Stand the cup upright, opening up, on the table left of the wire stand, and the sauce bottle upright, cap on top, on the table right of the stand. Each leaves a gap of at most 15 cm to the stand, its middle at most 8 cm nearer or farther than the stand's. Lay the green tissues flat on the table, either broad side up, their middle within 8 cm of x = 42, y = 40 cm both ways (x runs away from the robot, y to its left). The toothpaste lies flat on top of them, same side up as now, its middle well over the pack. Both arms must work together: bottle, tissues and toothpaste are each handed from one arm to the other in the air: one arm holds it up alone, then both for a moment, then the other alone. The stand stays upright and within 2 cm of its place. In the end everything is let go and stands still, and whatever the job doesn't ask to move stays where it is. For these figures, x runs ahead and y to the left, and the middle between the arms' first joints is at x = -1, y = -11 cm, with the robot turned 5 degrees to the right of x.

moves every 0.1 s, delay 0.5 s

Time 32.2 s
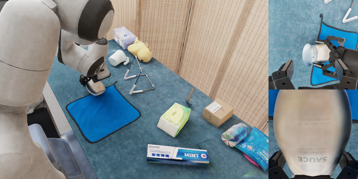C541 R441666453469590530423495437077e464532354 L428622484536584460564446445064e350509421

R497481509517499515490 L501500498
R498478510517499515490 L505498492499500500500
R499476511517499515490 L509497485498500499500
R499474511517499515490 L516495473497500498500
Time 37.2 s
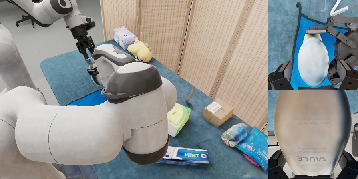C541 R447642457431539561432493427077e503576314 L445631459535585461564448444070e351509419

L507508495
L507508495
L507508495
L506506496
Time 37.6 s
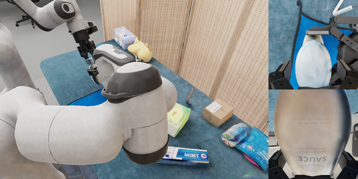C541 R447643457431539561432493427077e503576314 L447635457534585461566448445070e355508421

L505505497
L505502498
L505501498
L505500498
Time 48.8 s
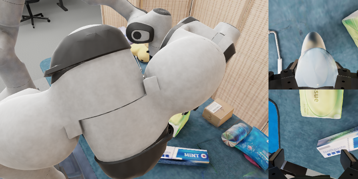C541 R538635374457589484571523434085e492549296 L527645426500600498527498404043e419531435

R520495492496498494500 L510514495502503498490
R519495493496498494500 L510512495502503498490
R519495493496499494500 L510511495502503498490
R518496493496499494500 L510511495502503498490
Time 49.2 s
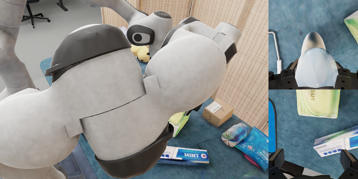C541 R540635373457589482573522436085e492549297 L527648426499600498527498404043e420533436

R518496493496499494500 L510511495502503498490
R515495495496499495500 L509510494501502498490
R510496498497499496500 L507508495
R505498499 L504504497
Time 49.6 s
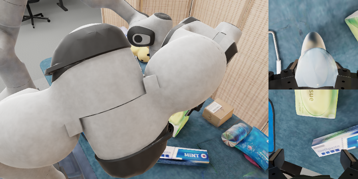C541 R540635373458589482574522437085e492549297 L527649426499600498527498404043e421533436

R502500500 L502501500
R500501499 L500498502
R499502499 L500497502
R499502499 L499498502
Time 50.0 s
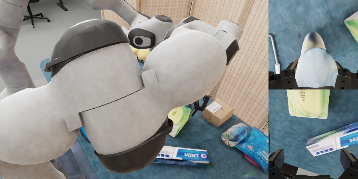C541 R544634371462590479575517437085e491548298 L529651425500600499524499403043e422535436

R499502500 L498498502
L497499501
R499501501 L497499501
R499501501 L497499500
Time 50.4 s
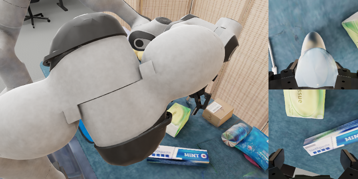C541 R545633371464590477576514437085e491547300 L530652424501600499524499403043e423536435

R499501501 L497499500
R499501501 L497499500
R499501501 L497499500
R499501501 L497499500
L497499500
L497499500
L497499500
L497499500
L498499500
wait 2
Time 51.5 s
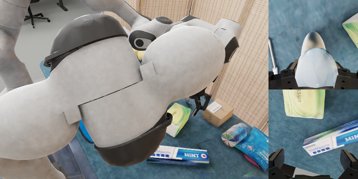C541 R545634371463590477576515437085e491547300 L530652425501600499524499403043e423536435

hold
hold
hold
L500501500
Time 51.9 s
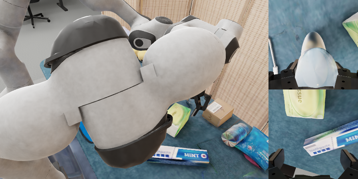C541 R545634371463590478576516437085e491547299 L529651425501600499524499403043e423535435

L500502500
L501504500
L501505500
L501505499
L502506499
L503505499500500499535
L503504499500500499535
L504503499500500499535
L503504499500500500528
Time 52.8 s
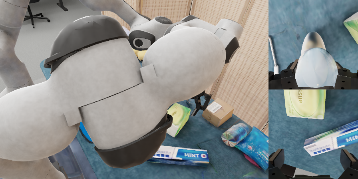C541 R545634371463590478576516437085e491547299 L529652425500600500524499403043e423535435

L502505499500501500519
L502505499500501500511
L502498499
L502492499
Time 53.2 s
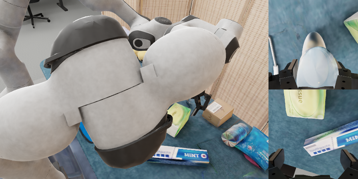C541 R545634371463590478576516437085e491547299 L529652425500600499524499403054e423535435

L502478499
L502465499
L499455504
L494450509
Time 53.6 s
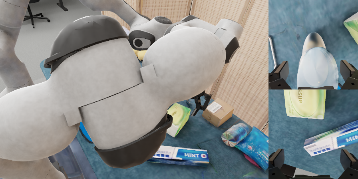C541 R545634371463590478576516437085e491547299 L529652425501600500524499403078e422535435

L489454519498501503506
L485461529497501503506
L485471530497501503500
L482479534496501503500
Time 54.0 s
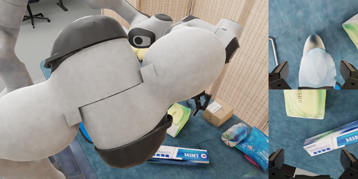C541 R545634371463590478576516437085e491547299 L530647425503600500524500403078e421533435

L480484535496500503500
L477486536495500503500
L479488527496500503500
L477488528495499503500
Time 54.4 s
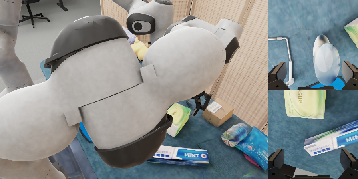C541 R545634371463590478576516437085e491547299 L529634432503600503525502403084e416529435

L476488529495497502500
L475487533494496502500
L477489527494497502500
L476490529494495502500
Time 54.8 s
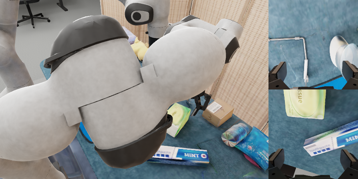C541 R545634371463590478576516437085e491547299 L527630445503600502527501404084e412526438

L474491530493494502500
L472492533492492502500
L475493526493494502500
L474495527493494502500
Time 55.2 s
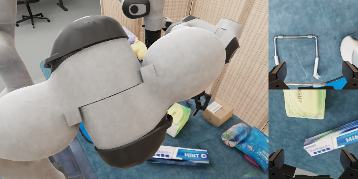C541 R545634371463590478576515437085e491547299 L523627455503600500532498405084e409524441

L473496527492493502500
L471497529492492501500
L474497523493494501500
L472499524492493501500
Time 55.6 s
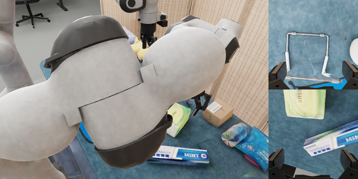C541 R545634371463590478576515437085e491547299 L518625467504600496540495408084e406523443

L471501524492493501500
L469503526491492501500
L473502520492494501500
R501501503 L472504520492494501500
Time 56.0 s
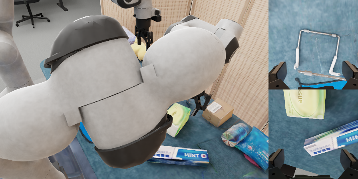C541 R545634371463590478576515437085e491547299 L513624478504600492548491413084e403522446

R502502505 L470506520492493501500
R503504508 L468508522491492501500
R503504508 L472506517492494501500
R507508514 L472508518492495501500
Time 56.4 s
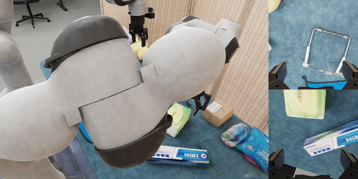C541 R545634371463590478576515437085e491547299 L506625488505599488557488419084e401522449

R511511520 L471510517492494501500
R515513525501501500500 L470513519491493501500e497502507
R515511523 L475512515492495501500
R518513527502501499500 L475514516492495501500
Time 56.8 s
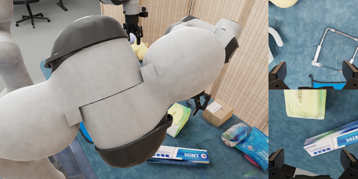C541 R545634371463590477576515437085e492548300 L499628497506599484564485425084e399522451

R520515530503502499500 L476517516492494501500
R523517534503502499500 L474520517491494500500
R520515530503502499500 L479518513491495500500
R521517532504502498500 L477520515491495500500
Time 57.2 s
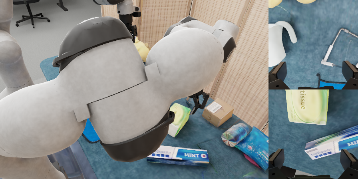C541 R546636375463590477576515437085e493549303 L490631506506598481571483432084e397522454

R522517533504502498500 L477521515491495500500
R523517532504502498500 L478521515491495500500
R522515529504501498500 L482519512492496499500
R520515526504501498500 L486518508493497499500
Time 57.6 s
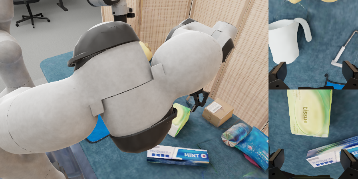C541 R548640382464590477576515437085e496553309 L482636513506597478577481439084e397523456

R518514522503501498500 L491516504493498499500
R518513519503501498500 L495515501494499499500
R517512517503501498500 L498513500494499498500
R516510516503501498500 L499512500495500498500
